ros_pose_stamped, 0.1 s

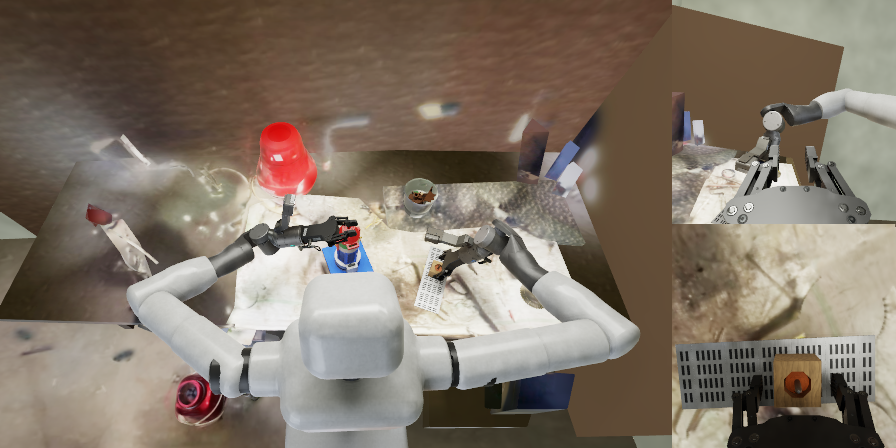R 359 -320 46, 14 31 -94, 91 -41 1, 68. L 348 -24 334, -8 -94 33, -97 14 17, 27. Camera -124 25 1135, 52 -1 -86, -3 -100 -1
right_pose: {position: {x: 0.3588, y: -0.3201, z: 0.0458}, orientation: {x: -0.827, y: -0.535, z: -0.147, w: 0.092}}
right_gripper: {position: 0.0679}
left_pose: {position: {x: 0.3479, y: -0.0243, z: 0.3342}, orientation: {x: 0.428, y: -0.387, z: 0.496, w: 0.649}}
left_gripper: {position: 0.0269}

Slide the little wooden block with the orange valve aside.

right_pose: {position: {x: 0.3589, y: -0.3200, z: 0.0431}, orientation: {x: -0.826, y: -0.536, z: -0.146, w: 0.093}}
right_gripper: {position: 0.0681}
left_pose: {position: {x: 0.3479, y: -0.0243, z: 0.3341}, orientation: {x: 0.428, y: -0.387, z: 0.496, w: 0.649}}
left_gripper: {position: 0.0255}
